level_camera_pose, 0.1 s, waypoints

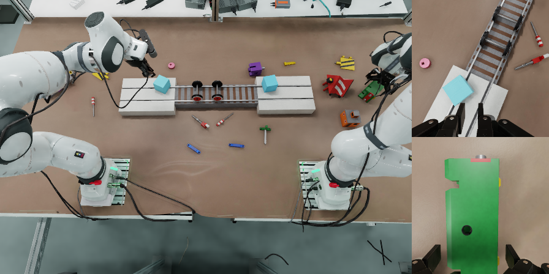R 848 1104 685, -1 100 0, 67 1 -74, 88. L -257 892 651, 28 95 13, 42 0 -91, 20. Camera 1157, -2 93 36, 100 2 0
R712776421499600500567501426088 L436723413528595513542500409020

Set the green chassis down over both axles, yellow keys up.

R712776421499600500567501425088 L436723413528595513543500409020
